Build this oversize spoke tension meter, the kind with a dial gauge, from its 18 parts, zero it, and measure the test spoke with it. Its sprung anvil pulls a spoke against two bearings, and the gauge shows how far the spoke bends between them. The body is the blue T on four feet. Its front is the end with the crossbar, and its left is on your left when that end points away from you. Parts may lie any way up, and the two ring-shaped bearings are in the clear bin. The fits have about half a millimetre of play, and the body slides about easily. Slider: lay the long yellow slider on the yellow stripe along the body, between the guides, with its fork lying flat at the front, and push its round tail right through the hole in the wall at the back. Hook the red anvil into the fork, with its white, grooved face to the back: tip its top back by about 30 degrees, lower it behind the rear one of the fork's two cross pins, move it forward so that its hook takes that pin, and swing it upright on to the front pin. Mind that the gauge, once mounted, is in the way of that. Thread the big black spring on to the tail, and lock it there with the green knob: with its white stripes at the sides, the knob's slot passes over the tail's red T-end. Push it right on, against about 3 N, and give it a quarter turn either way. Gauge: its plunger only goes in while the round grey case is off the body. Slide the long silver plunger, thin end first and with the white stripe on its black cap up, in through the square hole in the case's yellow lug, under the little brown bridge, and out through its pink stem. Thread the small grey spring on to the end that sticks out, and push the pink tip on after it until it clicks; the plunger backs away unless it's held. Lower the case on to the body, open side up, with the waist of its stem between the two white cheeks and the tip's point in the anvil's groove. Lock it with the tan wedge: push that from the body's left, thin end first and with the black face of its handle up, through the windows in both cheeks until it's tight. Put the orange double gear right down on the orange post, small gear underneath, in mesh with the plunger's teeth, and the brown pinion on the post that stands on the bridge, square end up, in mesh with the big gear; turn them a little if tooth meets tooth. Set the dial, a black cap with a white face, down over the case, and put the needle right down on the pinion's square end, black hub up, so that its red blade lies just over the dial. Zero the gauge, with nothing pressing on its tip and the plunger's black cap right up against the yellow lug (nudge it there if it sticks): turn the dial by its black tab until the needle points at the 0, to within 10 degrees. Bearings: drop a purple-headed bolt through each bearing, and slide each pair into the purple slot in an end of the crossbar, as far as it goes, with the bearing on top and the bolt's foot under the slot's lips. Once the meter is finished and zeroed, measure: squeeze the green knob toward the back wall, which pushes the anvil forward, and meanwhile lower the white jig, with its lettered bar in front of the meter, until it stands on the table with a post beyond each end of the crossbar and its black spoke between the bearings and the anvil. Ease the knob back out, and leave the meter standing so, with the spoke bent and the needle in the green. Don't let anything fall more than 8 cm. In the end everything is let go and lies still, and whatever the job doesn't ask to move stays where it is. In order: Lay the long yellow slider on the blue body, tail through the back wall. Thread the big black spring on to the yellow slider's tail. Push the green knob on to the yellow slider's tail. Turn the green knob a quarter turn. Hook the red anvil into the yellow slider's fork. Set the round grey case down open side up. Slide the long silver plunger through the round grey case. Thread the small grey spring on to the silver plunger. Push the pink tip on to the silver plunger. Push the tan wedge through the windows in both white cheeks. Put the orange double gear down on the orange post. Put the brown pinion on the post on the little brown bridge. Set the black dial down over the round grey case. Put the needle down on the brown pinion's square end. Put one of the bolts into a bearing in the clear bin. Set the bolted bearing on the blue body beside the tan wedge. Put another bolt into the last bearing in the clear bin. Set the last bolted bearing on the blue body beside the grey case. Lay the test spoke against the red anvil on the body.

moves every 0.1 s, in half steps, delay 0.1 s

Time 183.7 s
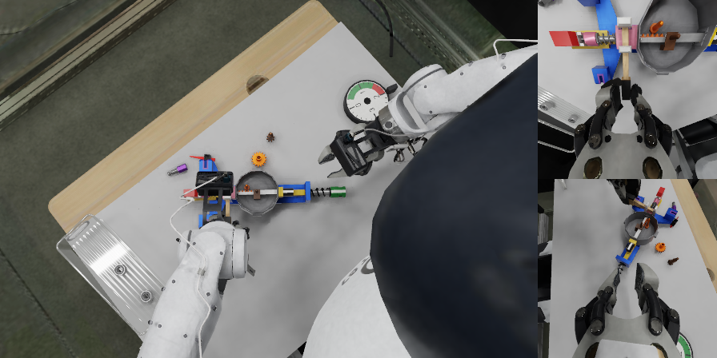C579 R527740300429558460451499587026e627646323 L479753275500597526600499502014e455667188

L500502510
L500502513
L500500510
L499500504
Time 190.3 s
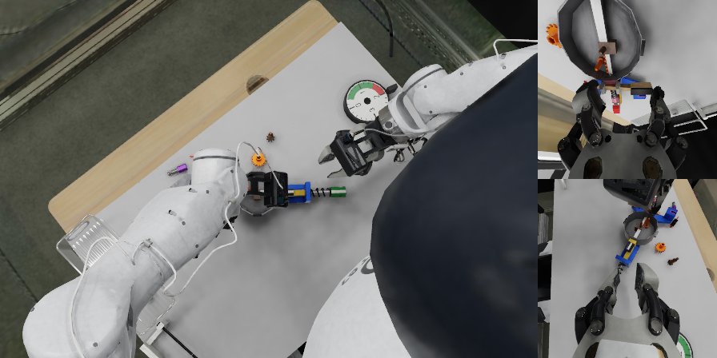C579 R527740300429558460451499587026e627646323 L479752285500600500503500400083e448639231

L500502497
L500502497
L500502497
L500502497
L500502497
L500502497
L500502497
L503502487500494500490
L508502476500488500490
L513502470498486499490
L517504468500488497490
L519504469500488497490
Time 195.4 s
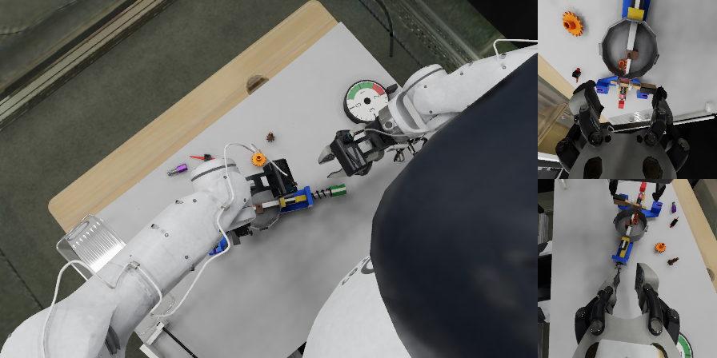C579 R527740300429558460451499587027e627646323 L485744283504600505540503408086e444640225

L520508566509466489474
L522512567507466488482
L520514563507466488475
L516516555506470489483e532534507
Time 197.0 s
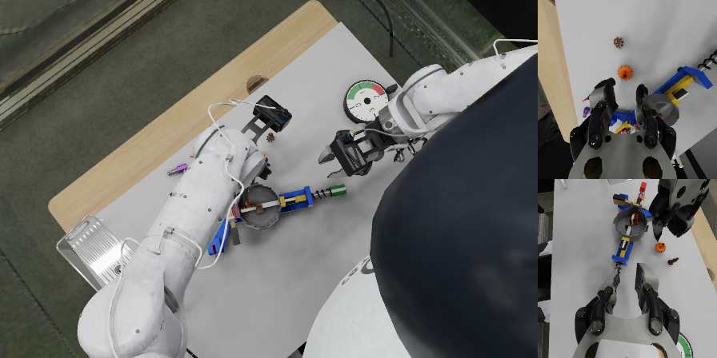C579 R527740300429558460451499587027e627646323 L494753310515597520579500439034e460652233

hold
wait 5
L499510504500514500500
L501520508500528500500
L497524510499530502500
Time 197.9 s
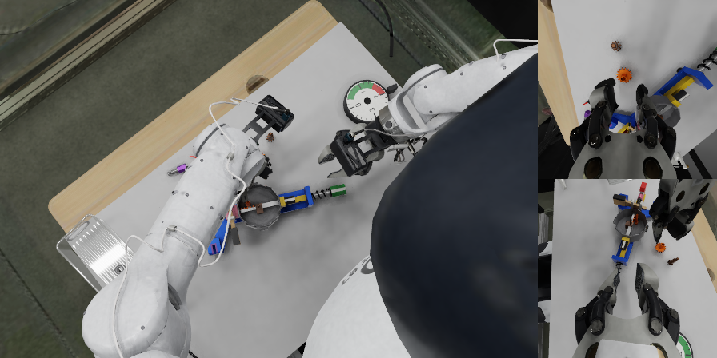C579 R527740300429558460451499587027e627646323 L495754310518596519575500433034e461653234

L494522511499524502500
L494516508500514503500
L494514505
L498514503
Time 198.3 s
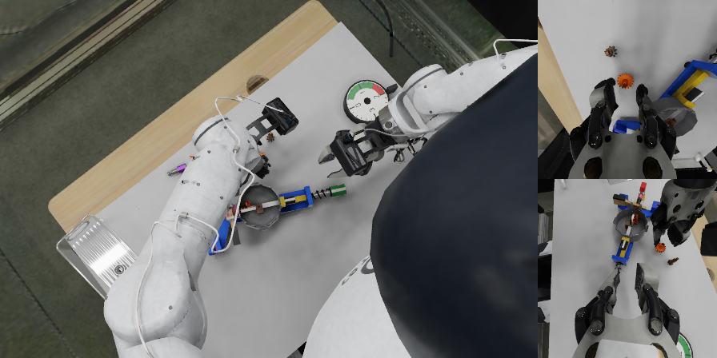C579 R527740300429558460451499587027e627646323 L495758312520597517564500424034e467653238

L500516500
L503516500
L503514500
L503514500
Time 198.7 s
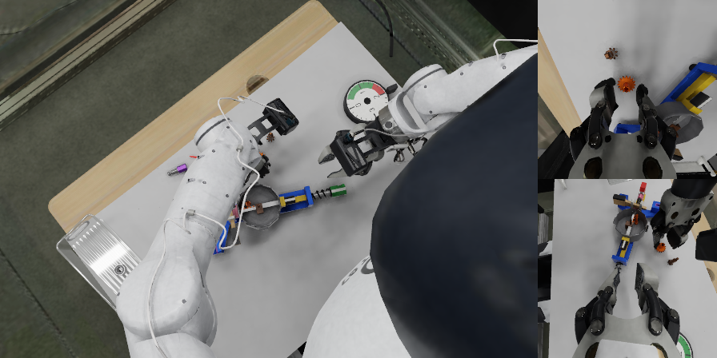C579 R527740300429558460451499587027e627646323 L495761312520597517564500423034e470654239

L498510499
L500504497
hold
hold
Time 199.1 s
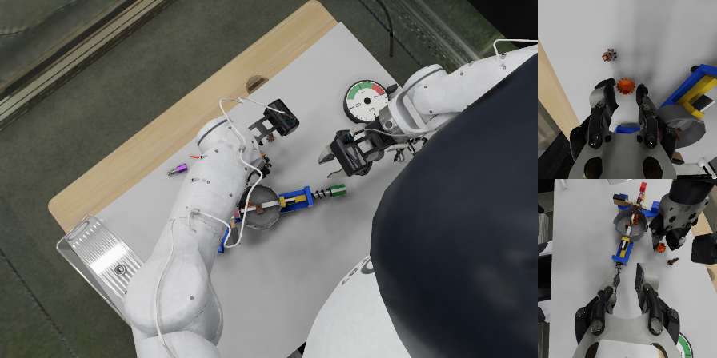C579 R527740300429558460451499587027e627646323 L495762312520597517564500423034e471654239

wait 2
L498502499500502500466
L497502500500502500466
L499500502500500500480
L500500500500500500490
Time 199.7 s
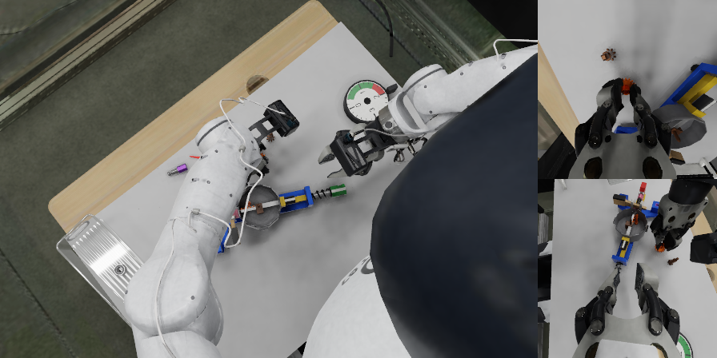C579 R527740300429558460451499587027e627646323 L495763312520597516564500423011e471654239

L500500500500500500490
L500500500500500500490
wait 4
L500472500
L500446500
L494424488501494498490
L491418466501486498490
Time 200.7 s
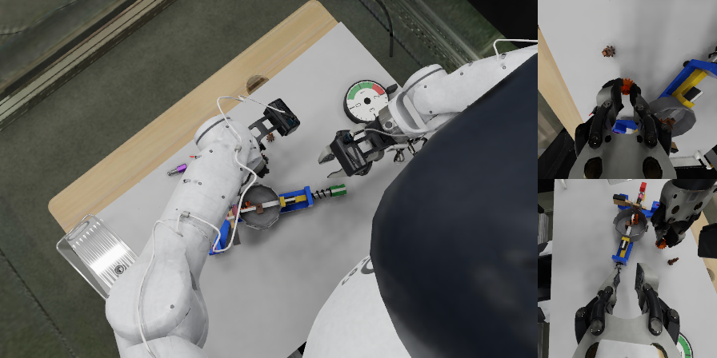C579 R527740300429558460451499587027e627646323 L495754310519597516566499425011e463651235

L491436450501482498490
L493452447502482497490
L493464447500482497490
L495476464500488497490
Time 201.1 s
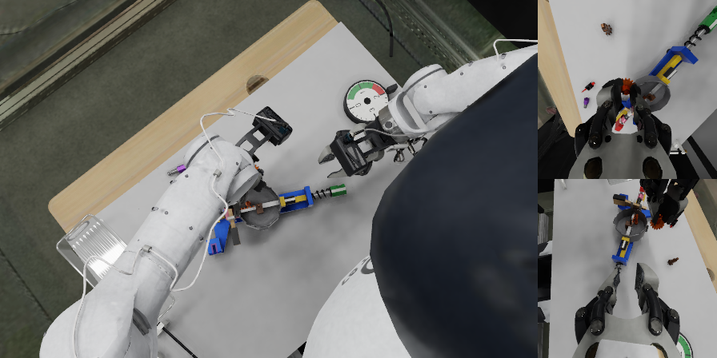C579 R527740300429558460451499587027e627646323 L491744299517597518576499435011e450649225

L499488469500490497490e484508462
L496496466498488499490e486512462
L497500468500490497490
L498500476501492498490
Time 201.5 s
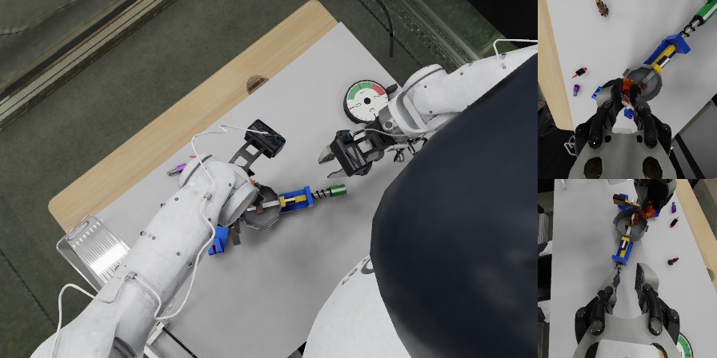C579 R527740300429558460451499587027e627646323 L491743292517597519580498440011e446649218

L496500482501492498490
L501498486
L499498489500496500490
L499498489500494500490
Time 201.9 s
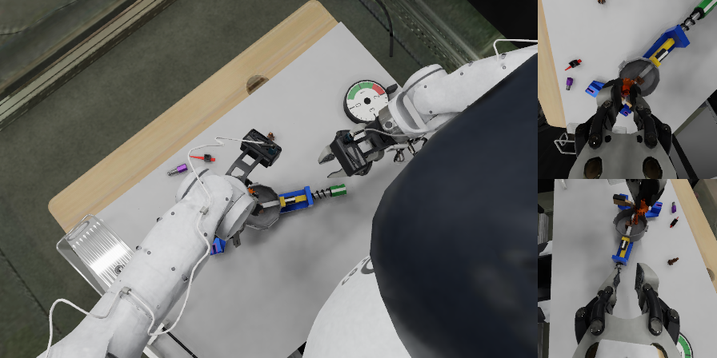C579 R527740300429558460451499587027e627646323 L490743289516597520583497444011e444649214

L498500486
L498500486500496500490
L499500494
hold
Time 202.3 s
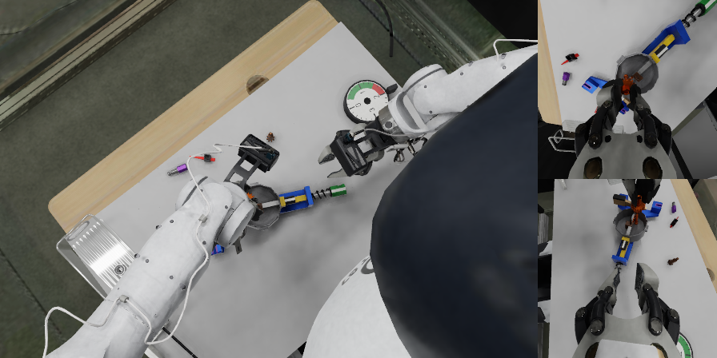C579 R527740300429558460451499587027e627646323 L489743286516597520584498446011e443650212

hold
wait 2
L500504500501500498490
L498508499
L498512499501500498490
